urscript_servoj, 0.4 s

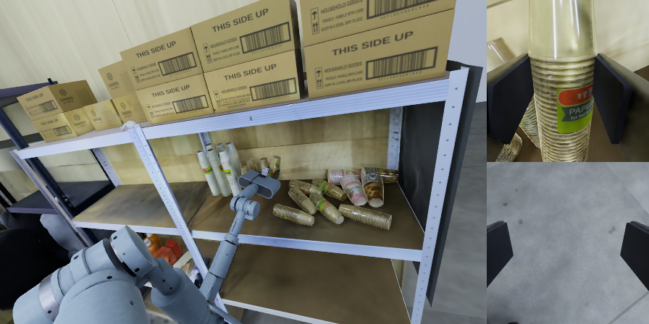R joints 114 -76 -88 -78 16 51 -6, 562 -421 -287, 57 -2 -82, 0 -100 3, 88. L joints -114 -83 72 -111 4 39 11, 691 706 137, 92 36 -16, 30 -90 -31, 43. Base. Head 54 32. Camera 145 33 613, 47 78 -41, 77 -59 -24
servoj([1.9927, -1.3280, -1.5285, -1.3598, 0.2734, 0.8881, -0.1132]) # right
rq_move(0) # right
servoj([-1.9889, -1.4556, 1.2617, -1.9389, 0.0647, 0.6760, 0.1884]) # left
rq_move(130) # left
set_base([0.000, 0.000, 0.0000])
set_head([0.9511, 0.5588])

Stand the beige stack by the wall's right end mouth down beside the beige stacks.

rq_move(4) # right
servoj([-1.9058, -1.5009, 1.1158, -1.8862, -0.1294, 0.3864, 0.0877]) # left
rq_move(138) # left
set_base([0.000, 0.000, 0.0014])
set_head([0.9486, 0.5594])
